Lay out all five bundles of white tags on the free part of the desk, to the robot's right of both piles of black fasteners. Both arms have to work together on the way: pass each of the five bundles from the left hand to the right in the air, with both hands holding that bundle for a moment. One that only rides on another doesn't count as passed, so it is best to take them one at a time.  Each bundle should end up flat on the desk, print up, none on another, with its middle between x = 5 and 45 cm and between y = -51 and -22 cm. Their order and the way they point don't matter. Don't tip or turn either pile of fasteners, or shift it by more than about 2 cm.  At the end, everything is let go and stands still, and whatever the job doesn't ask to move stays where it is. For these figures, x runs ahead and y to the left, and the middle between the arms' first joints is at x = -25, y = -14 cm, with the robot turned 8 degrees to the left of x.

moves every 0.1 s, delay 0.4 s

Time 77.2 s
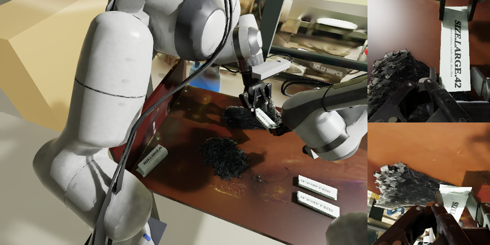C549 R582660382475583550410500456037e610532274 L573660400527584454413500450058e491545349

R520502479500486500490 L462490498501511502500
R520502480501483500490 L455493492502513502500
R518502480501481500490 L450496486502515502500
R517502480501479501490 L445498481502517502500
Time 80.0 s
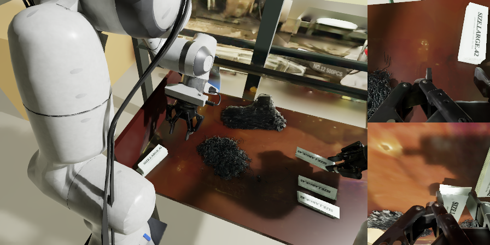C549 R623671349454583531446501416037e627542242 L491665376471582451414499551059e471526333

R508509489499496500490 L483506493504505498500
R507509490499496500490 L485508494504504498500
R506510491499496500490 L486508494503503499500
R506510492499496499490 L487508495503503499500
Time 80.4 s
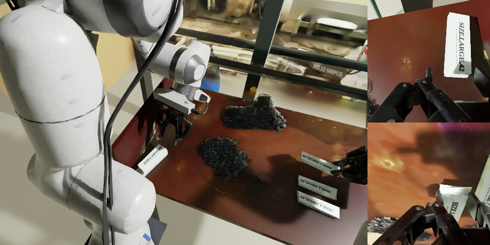C549 R626673346453583531446501416037e629544241 L483667374467583455419500559059e469525330

R506510493499496499490 L488508496503503499500
R506510494499496499490 L488509496503503499500
R507509495499496499490 L488509496503503499500
R508507495499496498490 L490507497502503499500
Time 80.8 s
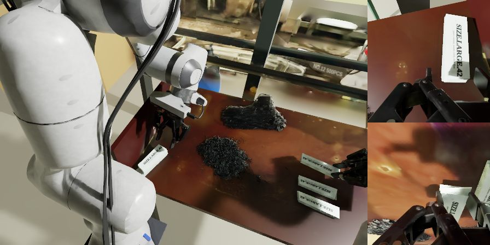C549 R626675345452582531446501416037e630545240 L481669373467583456420499559059e469524330

R508505495499497498490 L491505498502503499500
R508504494499497498490 L493504498502503499500
R508504494499497498490 L493504499502503499500
R508504494499497498490 L493504498502503499500
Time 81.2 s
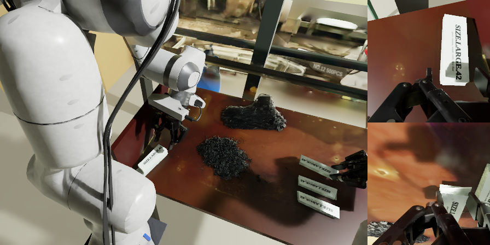C549 R625676345452582531446500416037e631546241 L479671372467584456420499560059e468524330

R507503495499497499490 L493504498502503499500
R504502496 L494503498
R501501497 L496501498
L498498499
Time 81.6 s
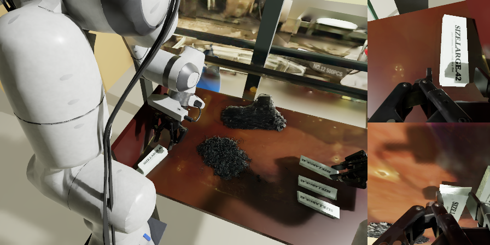C549 R627677345452583530447501415037e631546241 L479671372467584457420499560059e468524330

L499497500
L500496500
L500496500
L500497500
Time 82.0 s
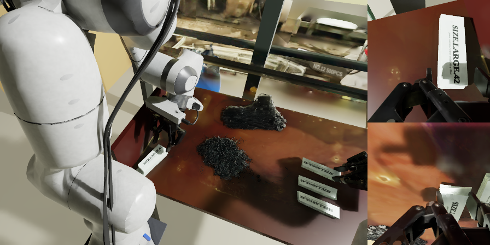C549 R628678344452583529449500414037e631547241 L478673372466584458421499562059e468524330

hold
hold
hold
hold
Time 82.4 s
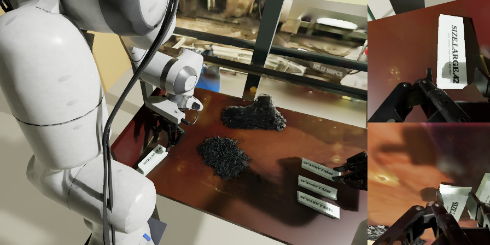C549 R627678344452583528449500414037e632547241 L478672372466585459421499562059e468524329

hold
R500504500 L499503499
R500508500 L498506499499501500500
R500511500 L498506499
R500512502 L498506500
R501511503 L500510501
R502509504 L500514502
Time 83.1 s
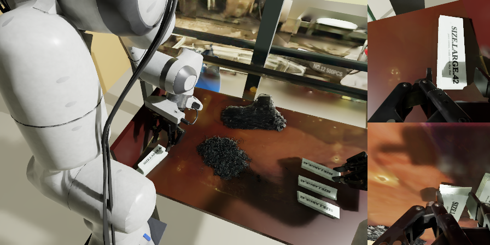C549 R627678343452583528449499414037e632547241 L477672371466585459421499562059e468524328

R502506505 L501518502
R503503505502502498490 L501521502
R503504505502502498515 L501518502
R503504505502502498515 L500514502
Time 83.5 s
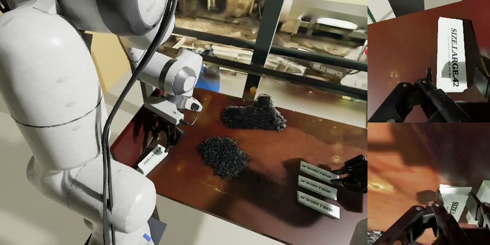C549 R627681343450583527450498413037e633548242 L477672371466585459422499562059e468524329

R503504505502502498515 L501510502
R501503503501501498509 L501507503
L501506504
L501506504
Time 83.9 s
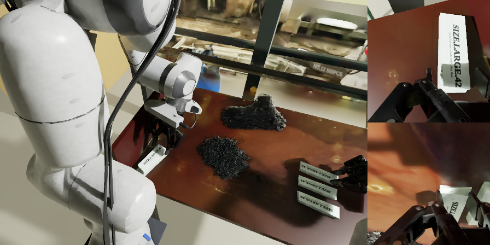C549 R627681343451583527450499414042e634549242 L477676370466585459422500563059e468525331

R500489498 L501506503
R502479496 L501505503
R501471497500502500521 L501503503500499500460
R499468495499504501521 L501501503500499500460
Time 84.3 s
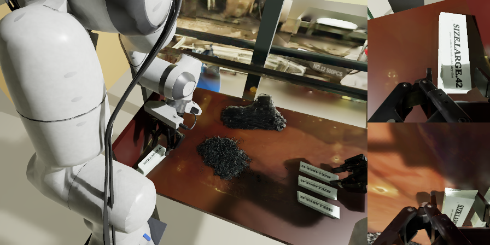C549 R628682344452583529449501414052e634550243 L477676371467585459422500563059e469525332

R488464496497508501519 L501500502500499500460
R478462499496510502509 L501499500500500500460
R476469498495509501500e472472494 L501499499500500500461
R472474501495510500500 L501499499500500500463
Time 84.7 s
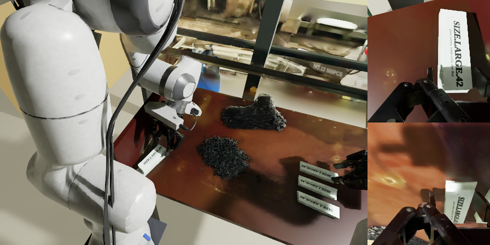C549 R629677347454583532448504414063e632548241 L477678371466585458422500563047e469526333

R468477505495512500500 L501499499500500500463
R471483504496511500500 L501499499500500500463
R469485506495511500500
R467487507495512500500
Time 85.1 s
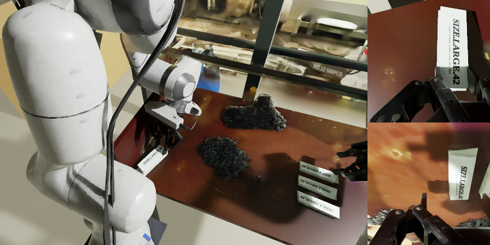C549 R624667350455582536442503419072e628544238 L477678372467585458422500562037e470526333

R472490505495511500500
R469491507495511500500 L501490499
R468493509495512500500 L501481499
R472495507496511500500 L501479499
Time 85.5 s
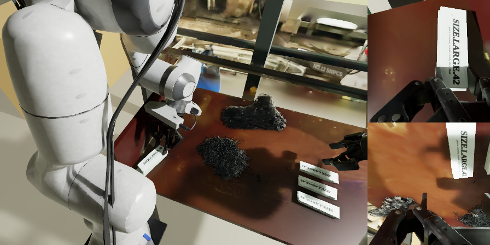C549 R615661356458581540434503425072e624540239 L477678372467585458422500562037e470526333

R469497510495511499500 L512473503499495500490
R467498513495512499500 L524471507499489500490
R471500511495510499500 L527474508499488500490
R472502512495510499500 L534478511499486501490
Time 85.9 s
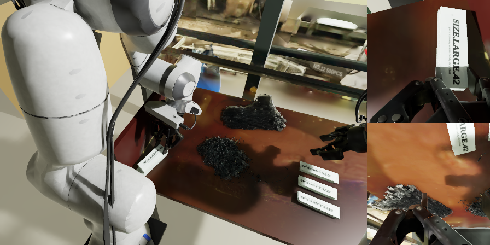C549 R607656362461581544428503431072e621537242 L477677372467585459422500562037e469526333

R475503512495510499500 L539482512499484501490
R474503513495511499500 L544485513498483501490
R481505507495508499500 L534490509498487501490
R481507509495509499500 L535494511497486502490
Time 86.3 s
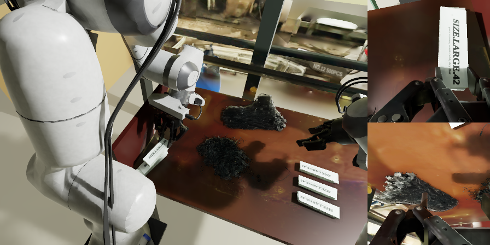C549 R598654368465581547422502438072e619534248 L483670376471585457417500555037e469525331

R482508512496510499500 L537495512497485502490
R480509517496511499500 L543495515497482501490
R486509512496508498500 L534496512497487501490
R494507506496506498500 L535496512497486501490
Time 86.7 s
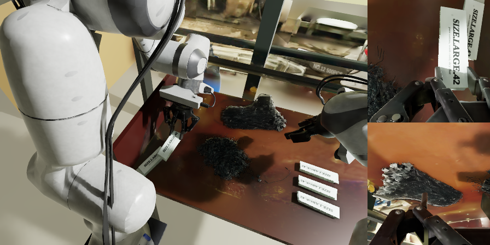C549 R590653373468581549418501443072e616532256 L494666380478586454410500543037e471526333

R503505501496504498500 L538496513496485501490
R507504498496504499500 L545494516496483501490
R507504497497503499500 L535496512497487501490
R505504497497503499500 L537496513497486502490
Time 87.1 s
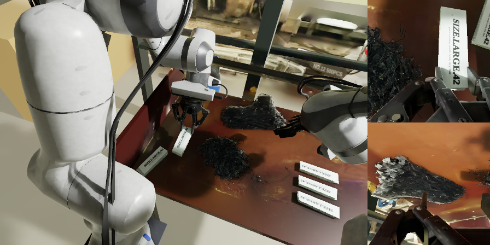C549 R584654378471581550414501448072e613531263 L504665385484586452405500531037e473528337

R503504497497502499500 L539496513497485502490
R501503498 L545495516497483501490
R499502498 L535496512497487501490
R499501499 L536497513497486501490
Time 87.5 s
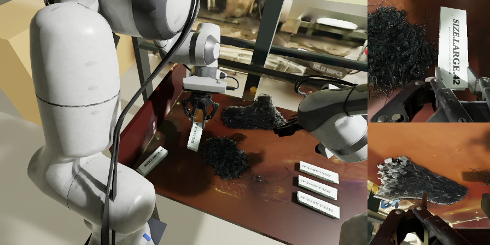C549 R585654378472582550413501451072e611530264 L515664389491586450402500518037e476531340

L539497513496485501490
L545496516497483501490
L535497512497487501490
L537497512497486501490
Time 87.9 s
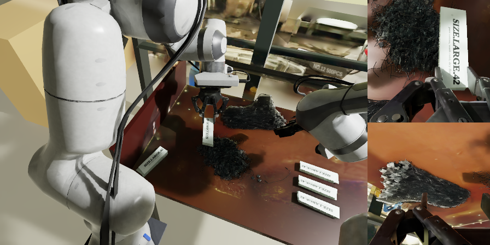C549 R586655378474583549412501452072e610529265 L525663393498586449400500504037e479534343

L540497513497485501490
L546496516497483500490
L536497513497487500490
L538498513497487501490
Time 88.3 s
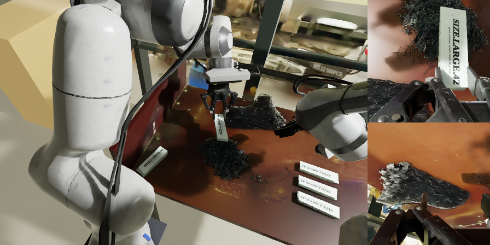C549 R586655378474584548413501451072e609529265 L536662398505586449400500491037e481537346

L540499514497485501490
L547498516497483501490
L537499512498487500490
L540500510498486500490
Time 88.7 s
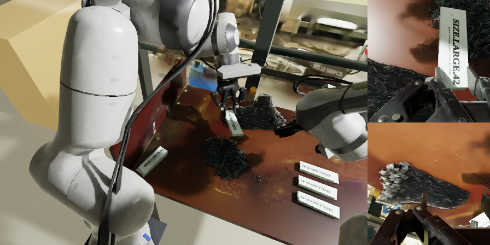C549 R586655378474584548413501451072e609529265 L546661402512586450403501477037e484540349

L540501509499485500490
L542501509499485500490
L539501508500486500490
L528502507500490500490
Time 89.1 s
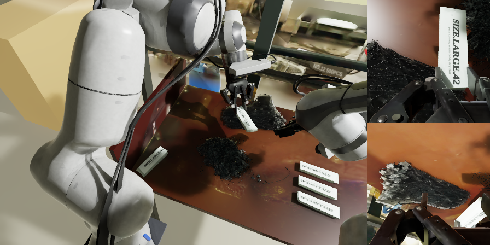C549 R586655378474584548413501451072e609529265 L557660404518585450406500465037e487543351

L521502500500493500490
L515502496499495500490
L514502493499496500490
L512502492500496500490
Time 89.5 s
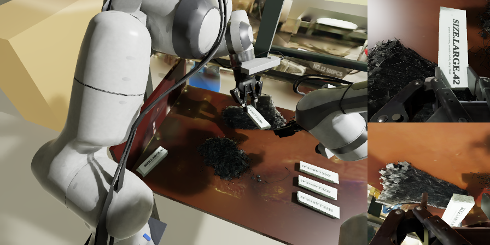C549 R586655378474583548413501451072e609529265 L567660406524585453411500455036e489545351

L511503492500497500490
L510503491500497500490
L508502491500497500490
L508502490500497500490
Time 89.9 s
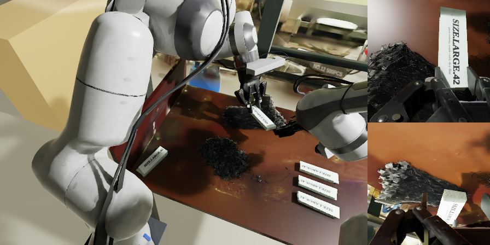C549 R585655378473583548413500452072e609529265 L570659404525584452412499453036e490546351

L506502492500496500490
L504501494500496500490
L502500496501497500490
L501499498501497500490
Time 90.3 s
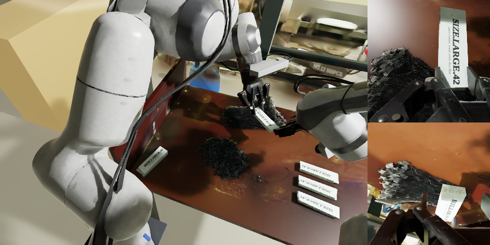C549 R586655378473583549412500452072e610529265 L572660402525584452412499453036e491546351

L501499498501497500490
L501499497500497500490
L501498497
L500498497
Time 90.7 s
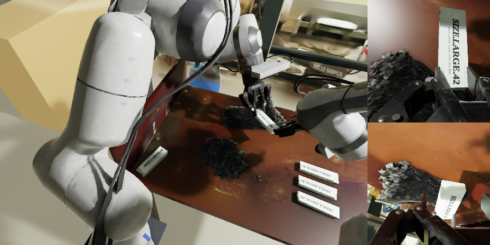C549 R586655378473583549412500452072e610529265 L573660401525584452412499453037e491546350

L499497498
L499498499
hold
hold
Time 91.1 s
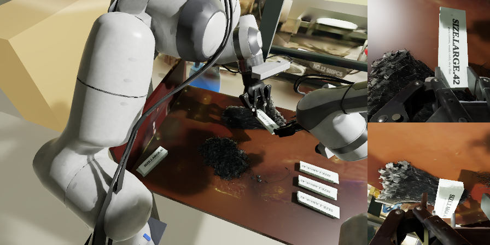C549 R586655378473583549412500452072e610529265 L573661401526584453413499451037e491545350

hold
hold
hold
R496507505
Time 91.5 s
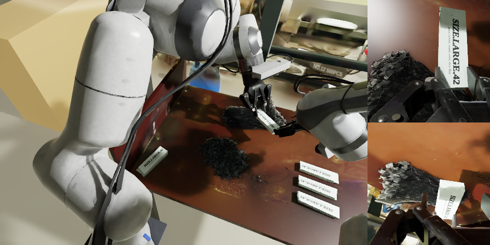C549 R586655378473583549412500452072e610529265 L573660400526584453413500451037e491545349

R493514510500502500500
R492515512
R492512514
R494509514501503500500
R496507514501504500500
R498504512501504500500
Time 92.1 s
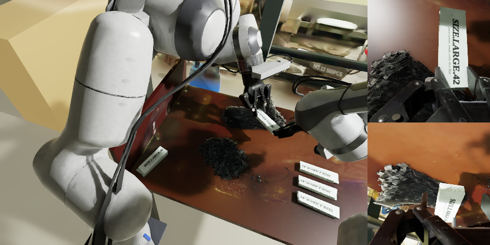C549 R585658378473584548413500451072e610530267 L573660400526584453413499451036e491545349

R499502510502504501500
R501500509502504501500
R501500508502504501500
R501500508501503501460
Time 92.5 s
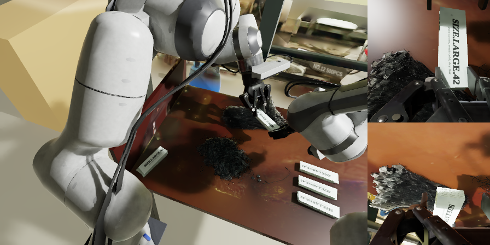C549 R583660380474584547413500451072e610531272 L573660400526584453413499451036e491545349

R501499507501503500460
R500499507501502500460
R500499505501502500460
R500499503500501500460
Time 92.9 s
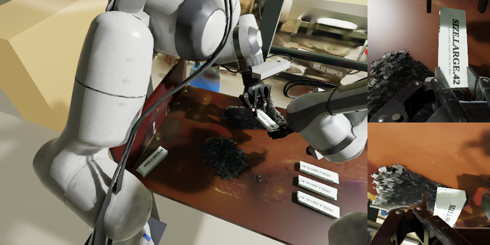C549 R583661381474584548412500452070e611532273 L573660400526584453413499451036e491545349

R500500501500501500460
R501500500500501500463
R501499500500501500464
R501499500500501500464
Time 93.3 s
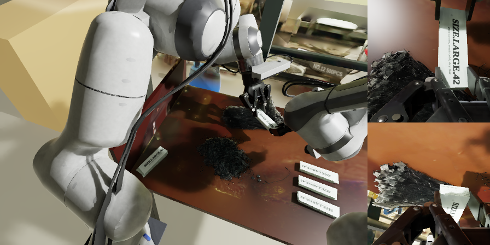C549 R583661382475583549411500453037e611532274 L573660400526584453413499450036e491545349

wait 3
L500500500500500500522
L500500500500500500522
L500500500500500500522
L500500500500500500517
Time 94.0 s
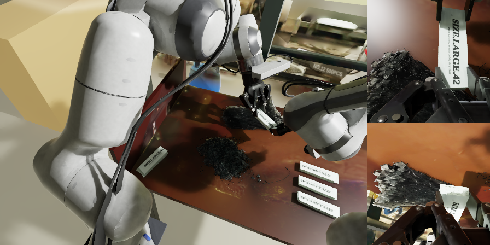C549 R583661382475583550411501454037e611532274 L573660400526584453413500451036e491545349

R503501492 L498491503500500500508
R508502484 L496482506
R515503479500492499490 L481482503500506500500
R520504475500486499490 L464484497499511501500
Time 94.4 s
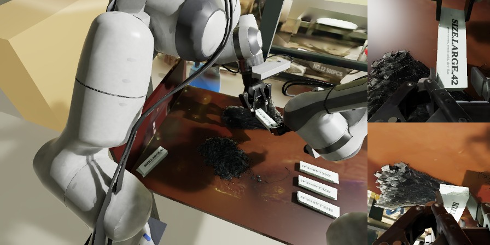C549 R583660382475583550410500456037e611532274 L573660400526584453413500451058e491545349

R517504478500484499490 L461488494499512501500
R517504481500481500490 L453491489500515501500
R515504483501479501490 L448495484500517501500
R516503485501477502490 L444496479500519501500
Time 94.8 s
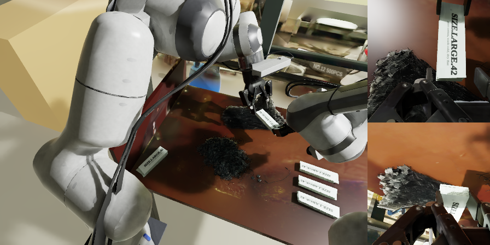C549 R587661379475583549411500454037e612532271 L572658402526584453412500453059e490545349

R520502486501477502490 L441497476500520501500
R522502487502476502490 L439497474500520501500
R523503487502477502490 L440497473500520501500
R523504487502476502490 L439497473500520501500
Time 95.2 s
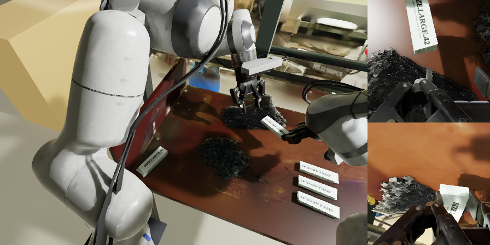C549 R593662374469584544419501441037e616533264 L561658401519584450406500465059e488543349

R523505487501476502490 L439497472500520501500
R523506487501476501490 L440497473500520501500
R525506487501482501490 L440497472500520501500
R526507487501487501490 L440497472500520501500
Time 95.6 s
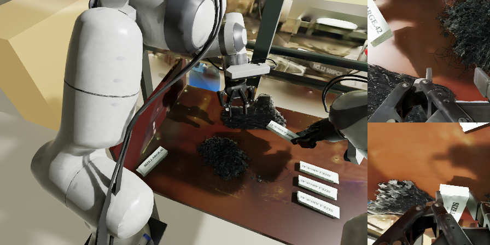C549 R600663371460584537432500427037e621536259 L548660397509584447401500483059e485540347

R526507485501491501490 L441497472500519500500
R526508484501493501490 L440498473500520500500
R526508484500494501490 L440499473500520500500
R526508484500494501490 L442500475501520500500
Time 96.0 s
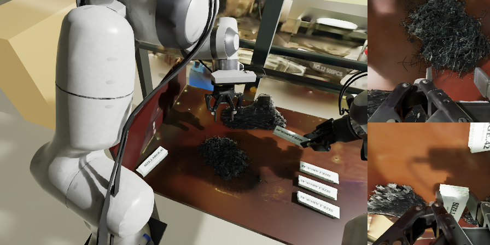C549 R607664369455584531444500417037e625540257 L534662392499584446400500501059e482536345

R526509485500494500490e515515485 L443501475502520500500
R527509485500495500490 L443502476502520499500
R526509485500495501490 L444502476502519499500
R526510485500495501490 L444502476502520499500
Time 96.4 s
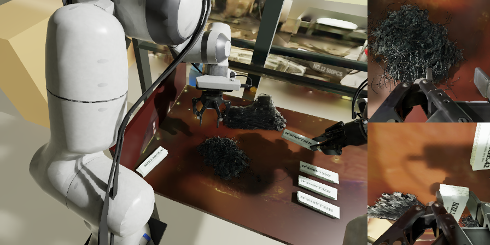C549 R615666366454583531445500417037e628542254 L519664386489583446402499519059e479533342

R526511485500495501490 L443502476502520499500
R526511485500495501490 L445502476502520499500
R525513484500495501490 L446503477502519499500
R523513485500494501490 L450502478502518498500
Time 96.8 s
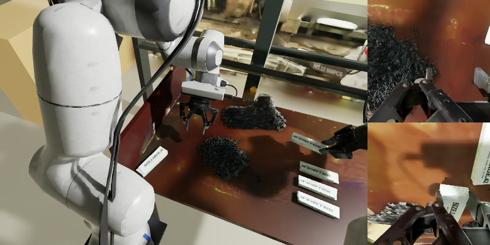C549 R623668364454584530445500417037e630544252 L505667382480583449407499536059e476530338

R519513486501494500490 L454502480502517498500
R516512487501494500490 L460500482502515498500
R511510489500495500490 L469498486502512499500
R507510490500495500490 L476500488501508499500
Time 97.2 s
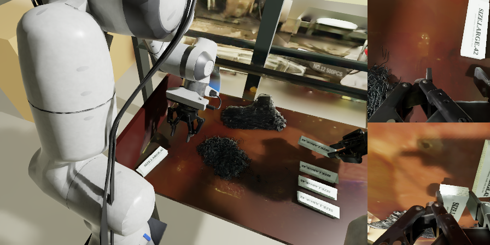C549 R630670361454583530445500417037e632547251 L492670377471583453414499551059e473527335

R504510491500495500490 L481503490501506499500
R503511492499494500490 L483505492501504499500
R502511492499494500490 L484505493501504499500
R502511493499495499490 L484506493501504499500
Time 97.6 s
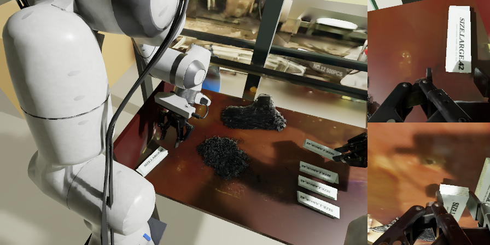C549 R634673360454583531445501417037e634549250 L484671374467584456419499559059e471526332

R502511494500495499490 L485506494501504499500
R502511494500495499490e508511498 L485507494501503499500
R503511495500495499490 L486506494500503499500
R503509495500495499490 L488505494500503500500
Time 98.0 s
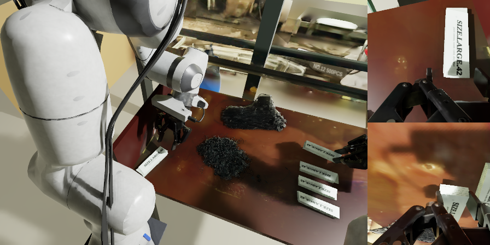C549 R634674359453583531445500417037e635550249 L482673373467584457420499560059e470526332

R503508496500496499490 L490503495500503500500
R503506496500496499490 L491502496500504500500
R503506496499496498490 L491501496500504500500
R504505495499496498490 L491501496500503500500
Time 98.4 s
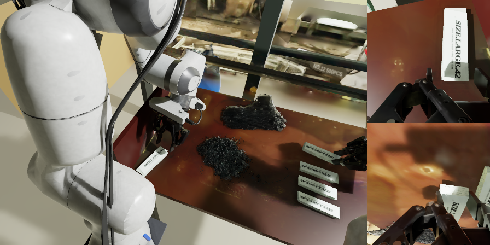C549 R633676359453583531446500416037e636551249 L480675373468584457420499560059e470526332

R503505495499496498490 L493501496
R503504496499497499490 L495500497
R501503497 L498498498
R500502498 L500497499
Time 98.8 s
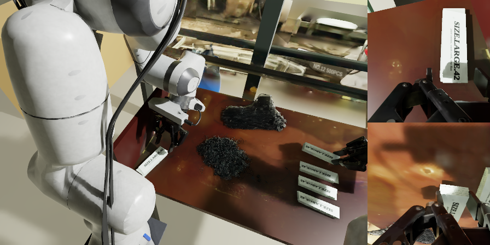C549 R634676359453583531446500416037e637552249 L479675373466584458421499561059e470526333

L501497499
L501497500
L501497500
L500498500
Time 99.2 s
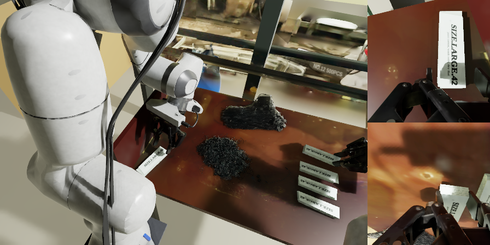C549 R634677358453583529448501414037e637553249 L478676372466584458421500562059e470526333

hold
hold
hold
hold
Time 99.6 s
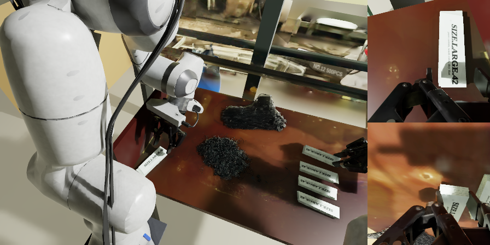C549 R634678358453583529449500414037e637553249 L478675372466584458422500562059e469526332

hold
R500504499 L498503497500501500500
R500508499 L496506494
R500511500 L496505494
R500513501 L497504496
R501511503 L499507499
R501509504 L500511501
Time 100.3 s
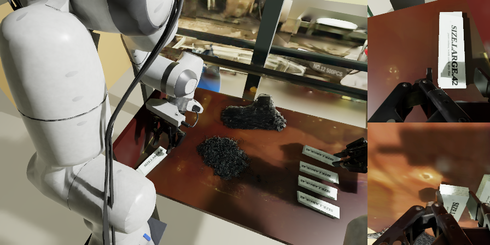C549 R634678358452583528449500414037e637553250 L478676371466584458422500562059e469525332

R502506504 L500514501
R502504504 L500517501
R502503504502500499515 L499516502
R502503504502500499515 L499513502
